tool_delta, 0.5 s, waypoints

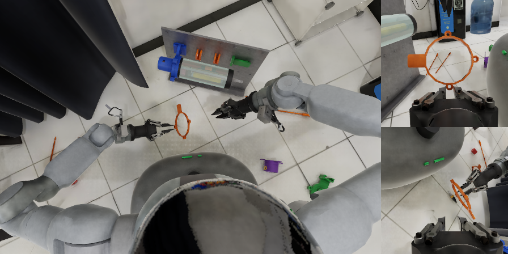R 96 916 216, -64 76 -6, -74 -60 32, 23. L -74 1047 194, 91 38 19, 18 5 -98, 14. Camera 1268, 0 98 18, 100 0 0

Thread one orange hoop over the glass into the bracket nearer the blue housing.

R532552501528504454499 L534494529487512518486
